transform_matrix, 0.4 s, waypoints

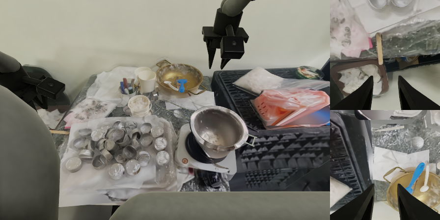R 479 -86 209, 0 0 -100, 8 100 0, 30. L 381 411 123, 0 0 -100, -99 16 0, 32. Base. Camera 64 61 450, 70 0 -72, 0 -100 0
right matrix: -0.997 0.081 0.003 0.479 0.081 0.997 -0.004 -0.086 -0.004 -0.004 -1.000 0.209; gripper: 0.030
left matrix: -0.164 -0.986 0.001 0.381 -0.986 0.164 0.004 0.411 -0.004 -0.001 -1.000 0.123; gripper: 0.032
base: 0.000 0.000 0.000

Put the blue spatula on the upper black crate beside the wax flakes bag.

right matrix: -0.997 0.081 0.009 0.479 0.081 0.997 -0.006 -0.086 -0.009 -0.005 -1.000 0.210; gripper: 0.029
left matrix: -0.163 -0.987 0.013 0.381 -0.987 0.163 0.009 0.411 -0.011 -0.011 -1.000 0.123
base: 0.008 0.001 0.000
